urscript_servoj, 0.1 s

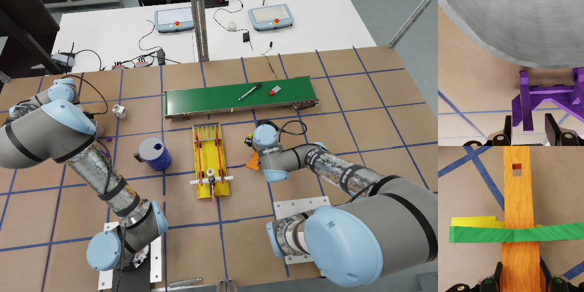R joints 99 -94 144 -155 -99 40, 367 -227 67, 24 -14 -96, -51 -86 0, 38. L joints -61 -128 -82 -101 111 22, 458 594 71, -71 0 -71, 0 -100 1, 37. Camera -36 -11 1019, 42 -3 -91, -11 -99 -2
servoj([1.7277, -1.6413, 2.5170, -2.7031, -1.7275, 0.6909]) # right
rq_move(143) # right
servoj([-1.0659, -2.2270, -1.4325, -1.7672, 1.9460, 0.3788]) # left
rq_move(147) # left

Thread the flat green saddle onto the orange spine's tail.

rq_move(255) # right
servoj([-1.0641, -2.2230, -1.4444, -1.7548, 1.9470, 0.3801]) # left
rq_move(145) # left
